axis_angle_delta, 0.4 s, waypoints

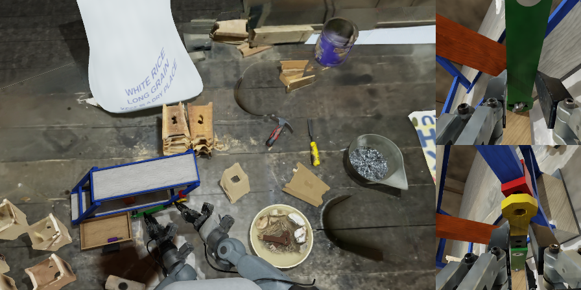R 466 120 147, 70 65 -30, 8 -49 -87, 18. L 446 247 73, 85 50 -18, 10 -49 -87, 25. Camera 68 -4 1494, 43 -3 -90, -5 -100 1

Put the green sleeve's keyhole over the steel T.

right position: 0.0 0.0 0.0; gripper: 3.6
left position: 0.0 0.0 0.0; rotation: 0.84 0.54 0.06 0.1; gripper: 1.2
